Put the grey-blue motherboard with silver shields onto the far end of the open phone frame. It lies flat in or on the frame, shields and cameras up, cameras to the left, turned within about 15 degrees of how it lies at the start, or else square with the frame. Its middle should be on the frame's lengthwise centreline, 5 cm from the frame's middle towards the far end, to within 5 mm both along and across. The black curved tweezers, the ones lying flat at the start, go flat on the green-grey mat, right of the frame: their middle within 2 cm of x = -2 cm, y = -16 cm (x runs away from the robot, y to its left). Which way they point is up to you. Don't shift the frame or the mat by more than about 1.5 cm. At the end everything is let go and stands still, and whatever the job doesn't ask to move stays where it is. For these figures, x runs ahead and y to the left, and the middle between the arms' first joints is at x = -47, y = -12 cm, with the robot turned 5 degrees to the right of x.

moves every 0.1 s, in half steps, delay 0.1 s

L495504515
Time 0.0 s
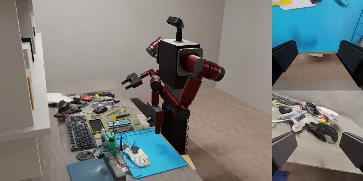C520 R471689800413539469458476587077e596654845 L527687591501600502468499595077e570665605

L489508530
L476514561500504500500
L464520587
L459526608500506500500
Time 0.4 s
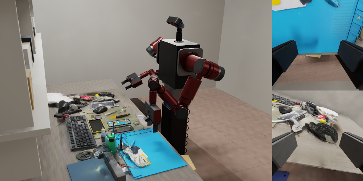C520 R471689800413539469458476587078e596654845 L523689600501600501468499595077e568666610

L457528618500508500500
L456528620500508500500
L454526620500506500500
L457526618500506500500
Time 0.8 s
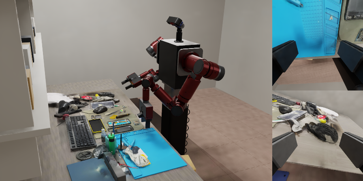C520 R471689800413539469458476587078e596654845 L513695624500600500472500596077e564666623

L458526615
L462528610500504500500
L465526602
L472526590
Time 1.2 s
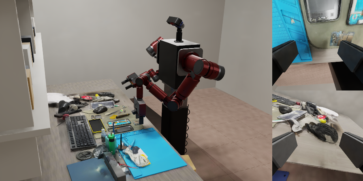C520 R471689800413539469458476587078e596654845 L504701648500600500475500597077e561664636

L475522580
L482516555
L490508535e485488499
L495504515e491494490
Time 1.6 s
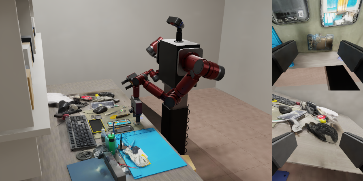C520 R471689800413539469458476587078e596654845 L499705663500600500475500597077e558660643

hold
hold
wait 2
L500508500
L500516500
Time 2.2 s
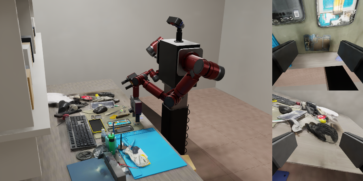C520 R471689800413539469458476587078e596654845 L499705664500600500475500597077e557660642

L501526498
L501534498
L503530499e501506479
L503522499e499504478
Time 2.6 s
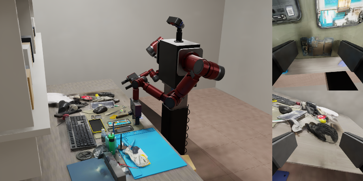C520 R471689800413539469458476587078e596654845 L499711664500600500475500597077e558661641

L500512494497502501495
L501506498497500501495
L500504500
hold
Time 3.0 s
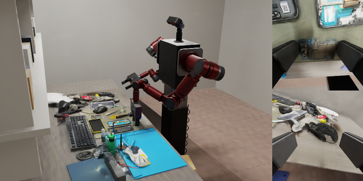C520 R471689800413539469458476587078e596654845 L499713663500600499476501597073e558662638

hold
Le497498490
Le497498490
hold
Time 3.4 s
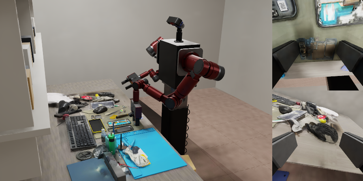C520 R471689800413539469458476587078e596654845 L499713663500600499476501597073e558661638

hold
hold
hold
hold
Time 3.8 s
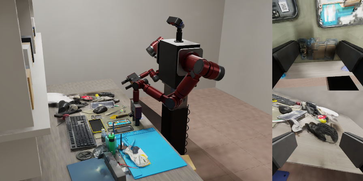C520 R471689800413539469458476587078e596654845 L499713663500600499476501597073e558661637

hold
L500500500500500500495
L500500500500500500495
L500500500500500500493
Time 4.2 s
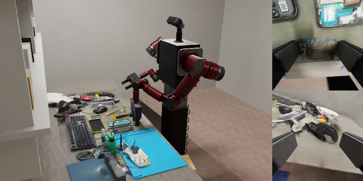C520 R471689800413539469458476587078e596654845 L499713663500600499476501597070e558661637

L500500500500500500493
L500500500500500500493
L500500500500500500495
L500500500500500500495
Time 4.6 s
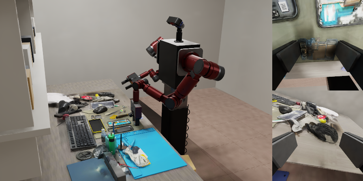C520 R471689800413539469458476587078e596654845 L499713663500600499476501597067e558662637

L500500500500500506507
L500498500498500512500
L503498499495500526500
L500496500490500539500
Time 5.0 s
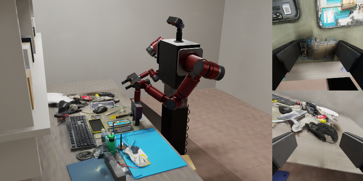C520 R471689800413539469458476587078e596654845 L498713663491600498476500597067e562665636

L506500500488502545500
L506500500489502549500e594558500
L511502500488502545500e597552508
L515504505490500539500
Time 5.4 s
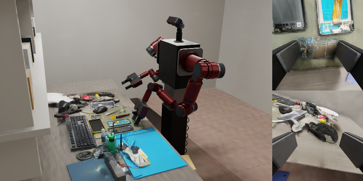C520 R471689800413539469458476587078e596654845 L497710663456589489476500597067e576675634

L512506502492500527500
L511508500495502515500e552516515
L508506501498500506500e534510519
L508508503
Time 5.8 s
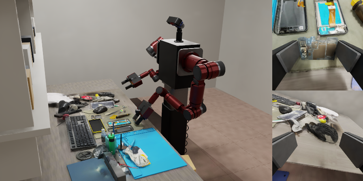C520 R471689800413539469458476587078e596654845 L498710663440578485476500597068e589680634

L502502501
hold
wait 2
L496494499
L490486498
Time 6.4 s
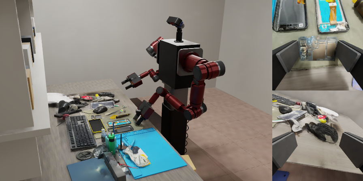C520 R471689800413539469458476587078e596654845 L498711663441579485476500597068e589680636

L463476497502498494500e476486549
L438468495504496489500e450472567
L411472500508492484500
L387474500508490479500
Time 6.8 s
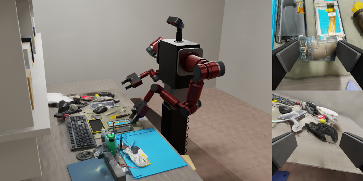C520 R471689800413539469458476587078e596654845 L489707662447584485474500597068e581675643

L386472497507490481500
L391472497506492483500
L422476497504494489500e407414487
L451478499502496494500e438436477
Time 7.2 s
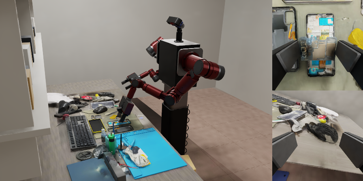C520 R471689800413539469458476587078e596654845 L468704662461591487468500595068e558658648

L475490493
L491492497
hold
hold
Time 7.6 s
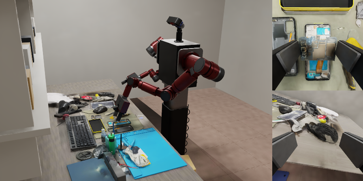C520 R471689800413539469458476587078e596654845 L464702662463592487467500594068e551651645

L491504497
L483508494
L472516488
L463524484500496500500e466458481
L469522485e469458480
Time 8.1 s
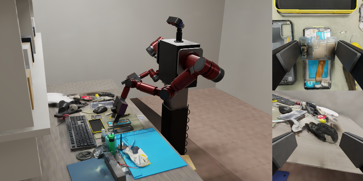C520 R471689800413539469458476587078e596654845 L459706660463592487466499594068e548648644

L475516482
L488510493
L497502497
L500502500
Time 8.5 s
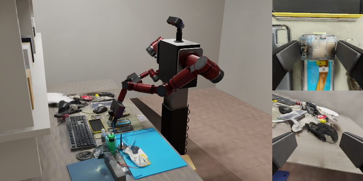C520 R471689800413539469458476587078e596654845 L455709658463592486466500594067e544642642

hold
hold
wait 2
L500500500500500500514
L500500500500500500510
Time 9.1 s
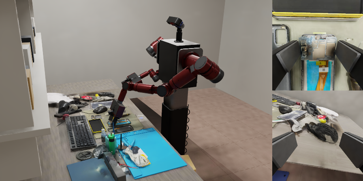C520 R471689800413539469458476587078e596654845 L455710658463592486465500594070e544642642

hold
hold
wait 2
L500494500
L500486500
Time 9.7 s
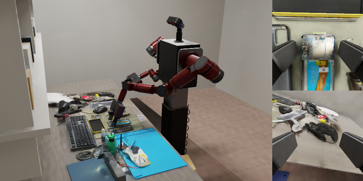C520 R471689800413539469458476587078e596654845 L455709658463592486465500594078e544642642

L506468502
L511452504501500496500
L518442509502502494500e491490484
L519434511502502494500e490488481
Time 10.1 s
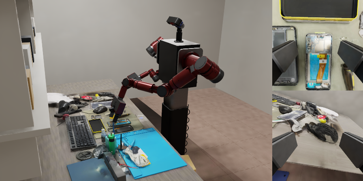C520 R471689800413539469458476587078e596654845 L458702659466593487465500594077e544642642

L514450503
L509468505503500499500
L505486504
hold
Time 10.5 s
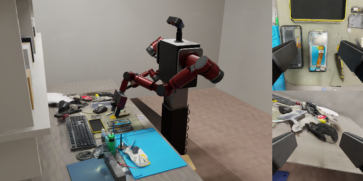C520 R471689800413539469458476587078e596654845 L461693660468594488465500594077e543641640

hold
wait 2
R498502487501498498500 L509498493
R495504473502498494500 L520498486501502498500
R490506441504494489495 L541500470502502494500
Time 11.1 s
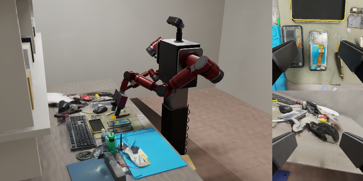C520 R471690798414541469457476587078e592656846 L462692659468594488466500594077e544643638

R484506415504490484495e387556555 L558498457503500491500
R479504394504486482491e351572535 L570498449504500489500e524542447
R476504385507484481492 L577496441504500489500e529544444
R476498379505484481484 L579496435502500490500
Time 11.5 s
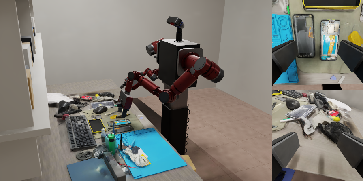C520 R468694780424555466448480583068e570668849 L475691650475596491467500594077e548651631

R479496377505486481485e348558419 L579496439504502489500
R479494377504486478478e347538411 L579496441504502489500
R476490379506484479481 L579496439504500489500
R480492378505486481480 L573496446504500489500
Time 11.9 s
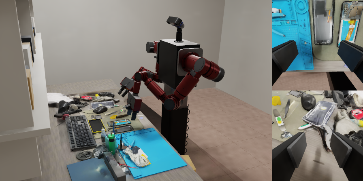C520 R465696755440570462436487576041e541678832 L493689637484598494468501595077e555658622

R482498379503488480485e387484400 L565496451503500491500
R484508379503488480490e393472414 L545498465502500494500
R481512387506490483494 L527500478
R486514397505492487500 L512500490
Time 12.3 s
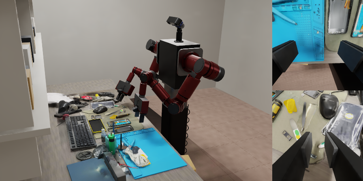C520 R462698730455580460428495569021e520676812 L504688628489599496468501595077e560662617

R490516405502492488500e443462439 L503500497
R494514434502494490500e449466465
R489506466
R495502483
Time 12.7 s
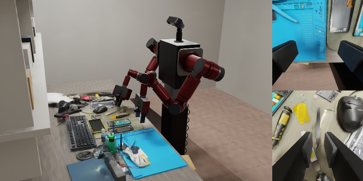C520 R461702714464584460425500566020e510669800 L505688628489599496468501595077e561663616

R499500496
R500500500
hold
R500506500501500498500
R498512499
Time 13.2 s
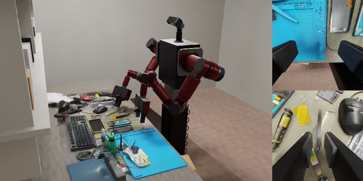C520 R460702712465584460425500566020e509669798 L505688628489599496468501595077e561663616

R495520496503502499500
R493528495503504499500e488494504
R492528493e487494508
R489528496
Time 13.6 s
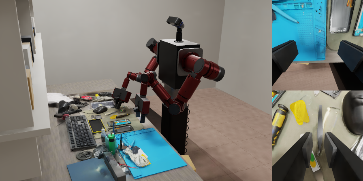C520 R459707711465585461426500567020e508668798 L505688628489599496468501595077e561663616

R493520495
R495514496
R497508497
R498504499
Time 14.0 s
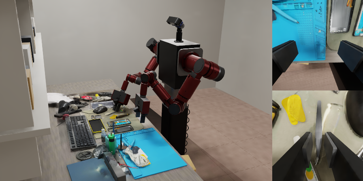C520 R458711710465585461426500567020e507668798 L505688628489599496468501595077e561663616

Re490496505
Re490496505
hold
hold
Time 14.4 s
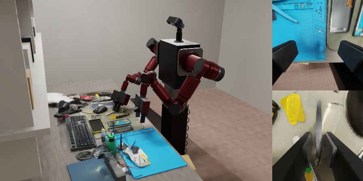C520 R458711710465585461426500567020e506667799 L505688628489599496468501595077e561663616

hold
R500500500500502500495
R500500500500502500495
R501500498500500500493
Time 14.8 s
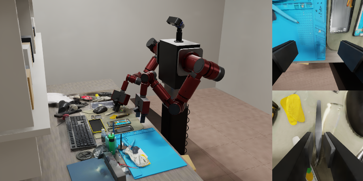C520 R458711710464585461426500568017e506667799 L505688628489599496468501595077e561663616

R500500500500500500493
R500500500500500500495
R500500500500500500495
R500500500500500500495
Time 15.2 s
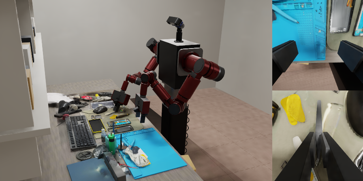C520 R458711710465585461426500567008e506667799 L505688628489599496468501595077e561663616

R500500500500500500495
R500500500500500500495
R500500500500500500495
R503494499500500500507
R504488499
R504484499
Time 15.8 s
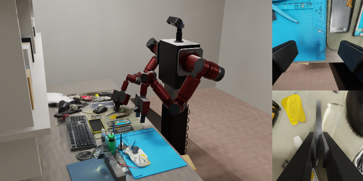C520 R458711710465585462426500567008e506667799 L505688628489599496468501595077e561663616

R504480499
R505482498
R505484498
R503492499
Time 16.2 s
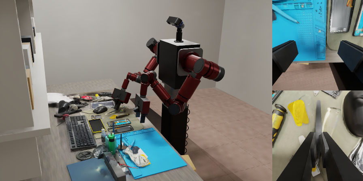C520 R459707710465585462426500567008e506667798 L505688628489599496468501595077e561663616

hold
hold
hold
R505498493500504500500
R509494486497506501500
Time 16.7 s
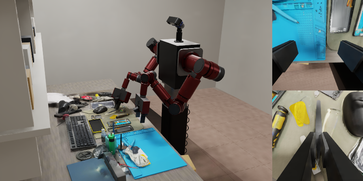C520 R459706710464585462427500568008e506666797 L505688628489599496468501595077e561663616

R522490468497510503500
R533488457497518501500
R541488445497522501500
R544490437499524502500
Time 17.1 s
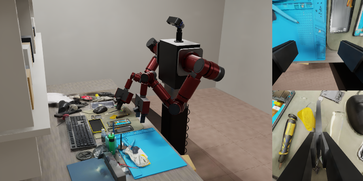C520 R464704703459584465435500576008e510665790 L505688628489599496468501595077e561663616

R547494436499524502500
R547494436499526502507
R541498445500522500500
R537498452500518500507
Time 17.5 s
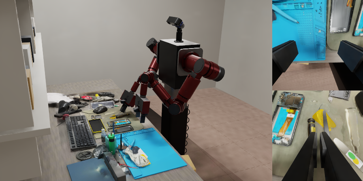C520 R473704691452584473452500588004e518660776 L505688628489599496468501595077e561663616

R500500500500500500500
R500500500500500500507
R503508497500508500500
R507498492500500500507
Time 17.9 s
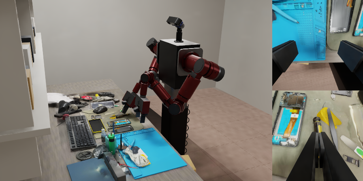C520 R475704688451584476457500590001e521657771 L505688628489599496468501595077e561663616

hold
R500500500500500500519
R500500500500500500519
R500500500500500500506
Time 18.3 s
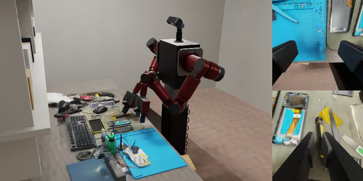C520 R475704687451584476457500590016e521657770 L505688628489599496468501595077e561663616

hold
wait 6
R494500504503498499500
R487500508504494495500
R472502518506486489500
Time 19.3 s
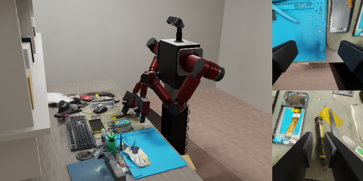C520 R475704688452585476455500589019e520657770 L505688628489599496468501595077e561663616

R463504527510480484500
R459504530510480484500e442486519
R462502529509482486500e443482517
R468500523507488492500
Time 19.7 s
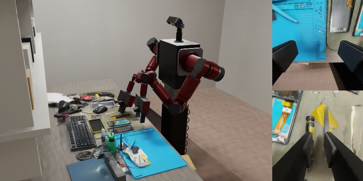C520 R469706693466591476442500582019e511655773 L505688628489599496468501595077e561663616

R481500512504494495500
R492502505
hold
hold
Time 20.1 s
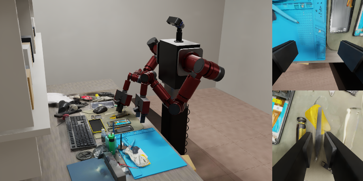C520 R465706695470593477439499579019e507653774 L505688628489599496468501595077e561663616

hold
R498504499500502500500
R496510499
R497518497497504501500
R495524496497506501500
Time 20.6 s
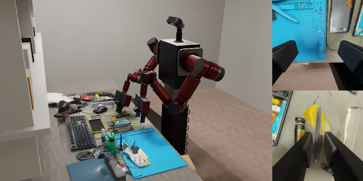C520 R465707695470592477440500580019e507653774 L505688628489599496468501595077e561663616

R496522499
R497516497
R499510497
R498506499
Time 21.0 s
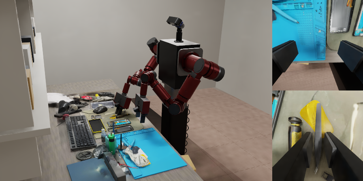C520 R464711694469592477441500581019e508653774 L505688628489599496468501595077e561663616

R500504500e489492502
Re487492502
R495500502
hold
